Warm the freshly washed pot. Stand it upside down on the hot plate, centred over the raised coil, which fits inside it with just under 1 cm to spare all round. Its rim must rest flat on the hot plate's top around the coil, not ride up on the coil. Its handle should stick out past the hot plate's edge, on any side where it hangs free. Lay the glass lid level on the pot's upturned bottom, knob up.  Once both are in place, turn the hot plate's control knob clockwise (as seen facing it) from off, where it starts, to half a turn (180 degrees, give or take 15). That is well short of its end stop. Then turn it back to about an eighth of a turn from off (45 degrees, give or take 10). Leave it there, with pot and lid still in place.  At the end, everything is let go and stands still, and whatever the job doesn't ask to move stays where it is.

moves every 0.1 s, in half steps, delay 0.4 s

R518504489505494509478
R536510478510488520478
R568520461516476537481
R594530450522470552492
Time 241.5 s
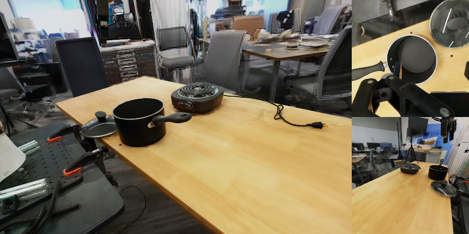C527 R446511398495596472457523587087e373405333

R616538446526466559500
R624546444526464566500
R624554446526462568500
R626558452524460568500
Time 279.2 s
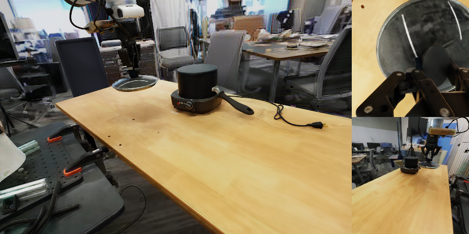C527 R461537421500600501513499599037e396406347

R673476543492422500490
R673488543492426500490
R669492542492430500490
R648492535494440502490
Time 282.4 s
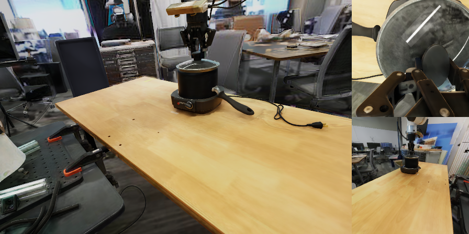C527 R518533439499600500419499559037e423427378

R495500497
R495500497498500499515
R495500497498500499515
R492486494498500499524
R490472492498500499518
R476448480495504497508
R462428465491506498500
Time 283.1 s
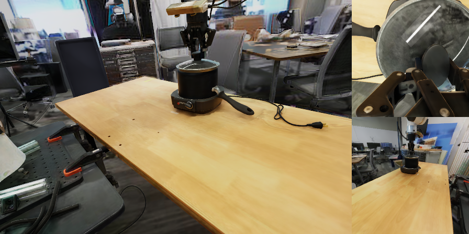C527 R518533439499600500419499559040e423427378

R440426437482510494500
R422430415475514492500
R403458400468516488500
R390484391465518485500
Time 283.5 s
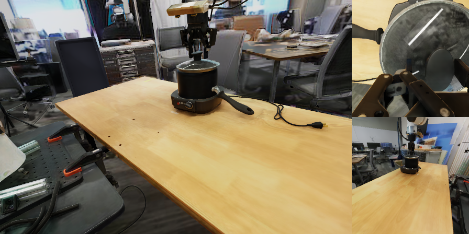C527 R518533437499600498419500559061e423427377

R389518395465514476500
R395542400468510471500
R410568420476502463500
R423586438485494459500
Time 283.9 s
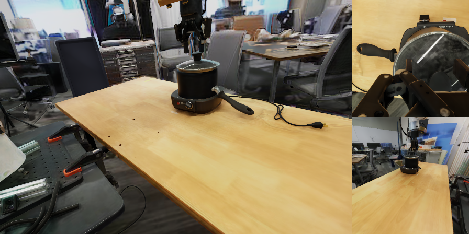C527 R512527426502599483422512562061e417421373

R443604464498486455500
R454614483510478454500
R470608504520474459488
R480602518526474466488
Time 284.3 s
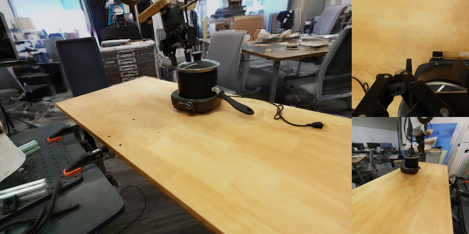C527 R502535411515591462428536559061e410416371

R489580528527478476490
R496560532526482483500e505524536
R498534532522486488500e503518526
R496518530518490491500
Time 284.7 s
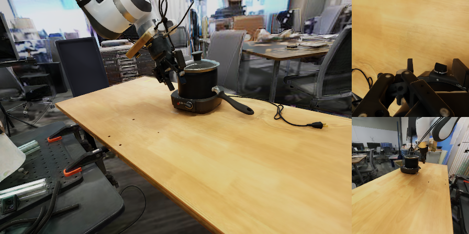C527 R498553407540585465431553550054e408417373

R495504526515494494500
R494494524514498496500
R492490525512498497500
R492488523510498497500
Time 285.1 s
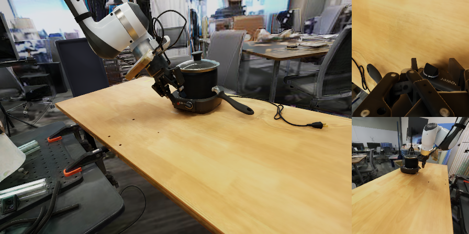C527 R499564409550583477431555548048e409421379

R491490521510498497500
R491490519508500498500
R491492515506500498500
R492494508
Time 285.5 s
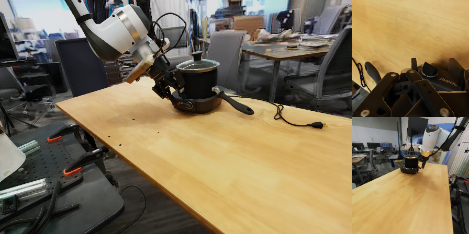C527 R499565410552583480431555548048e410422380

R492496502
R495498497
R495498495
R495498495
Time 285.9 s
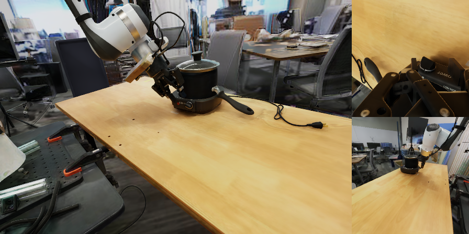C527 R499564412553583482432554549048e409422381

R495498497
R496498499
R498496499
R498496501
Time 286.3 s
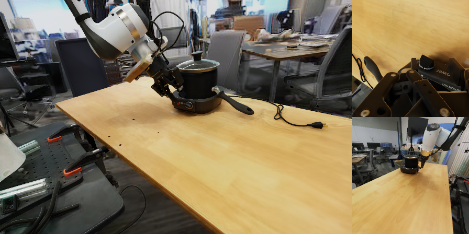C527 R499564412553583483432554549048e408422381

R498496501
hold
hold
hold
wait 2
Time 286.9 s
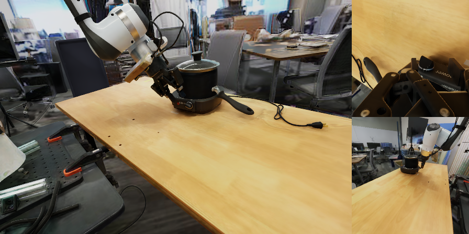C527 R498564412553583483432554550048e408422381

hold
R511510501
R519518503
R535536505
R550554507
R554562508
R553566511
R542558511
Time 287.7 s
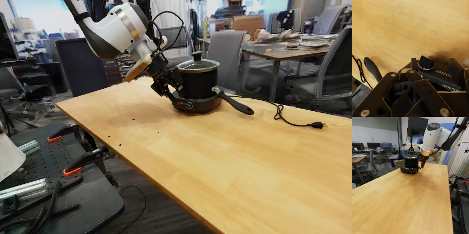C527 R498563412553583483432554550048e409422381

R535548514
R524536514
R520528513
R516524512
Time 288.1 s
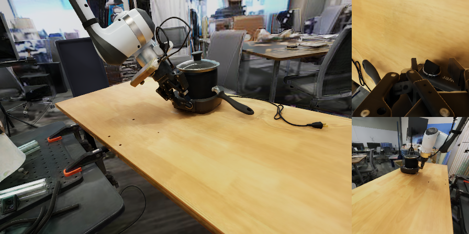C527 R503568411553583482432554549048e412426384

R514522513
R513520511
R513520511
R510520508502502501460
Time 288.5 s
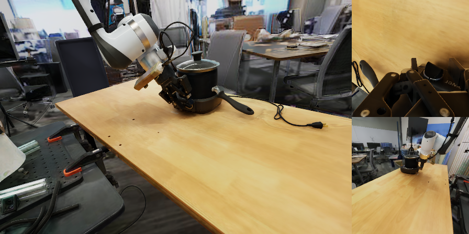C527 R505571411553583482431554548048e413429387

R508516506502502501460
R505510503502500499460
R502502501500500500465
R500500500500500500473
